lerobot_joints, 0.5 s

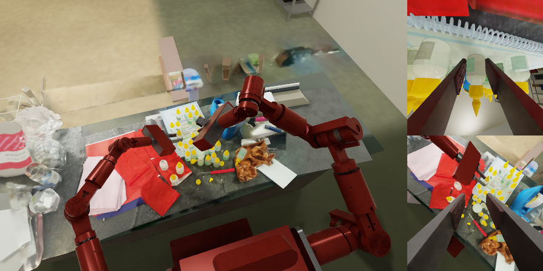R joints 25 97 23 -49 88 92 18, 459 1 276, 37 35 -86, 68 -73 0, 34. L joints -6 77 25 -48 26 -42 60, 612 66 33, 28 -71 -65, 93 38 -1, 30. Camera 70 92 952, 49 -14 -86, -28 -96 0
{"right_j1.pos": 25.4, "right_j2.pos": 96.8, "right_j3.pos": 23.5, "right_j4.pos": -49.2, "right_j5.pos": 88.0, "right_j6.pos": 92.1, "right_j7.pos": 17.8, "right_grip.pos": 36, "left_j1.pos": -6.1, "left_j2.pos": 76.6, "left_j3.pos": 25.2, "left_j4.pos": -48.3, "left_j5.pos": 25.9, "left_j6.pos": -42.0, "left_j7.pos": 60.4, "left_grip.pos": 32}

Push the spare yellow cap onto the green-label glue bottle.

{"right_j1.pos": 25.0, "right_j2.pos": 96.6, "right_j3.pos": 23.4, "right_j4.pos": -49.5, "right_j5.pos": 88.0, "right_j6.pos": 91.9, "right_j7.pos": 17.7, "right_grip.pos": 35, "left_j1.pos": -5.6, "left_j2.pos": 76.5, "left_j3.pos": 25.1, "left_j4.pos": -48.3, "left_j5.pos": 25.6, "left_j6.pos": -41.4, "left_j7.pos": 61.0, "left_grip.pos": 0}
